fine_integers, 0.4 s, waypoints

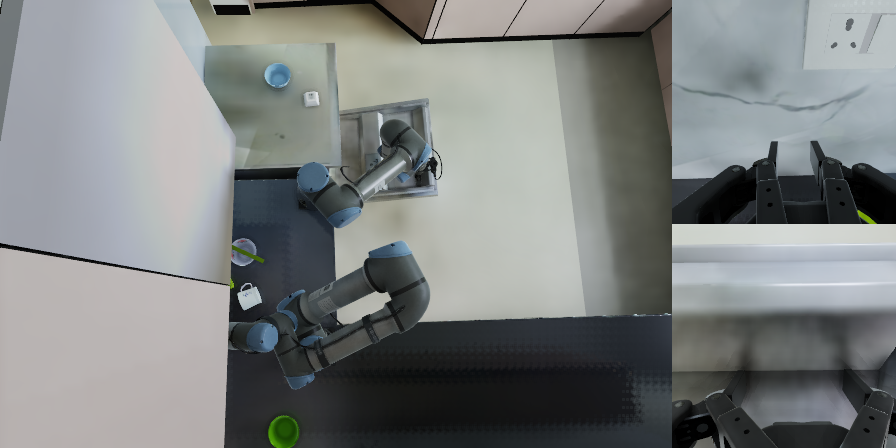R -551 -571 256, -13 -1 -99, -3 100 0, 88. L 374 222 1161, 85 -2 -52, -2 -100 2, 32. Camera -76 141 2418, 0 -20 -98, -100 2 0
-55088,-57112,25570,431,-30103,77,8760,37395,22232,116067,27222,-114,15211,3194

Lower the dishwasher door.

-54960,-57172,22815,441,-30006,-65,8760,37395,22232,116071,27222,-114,15212,3233
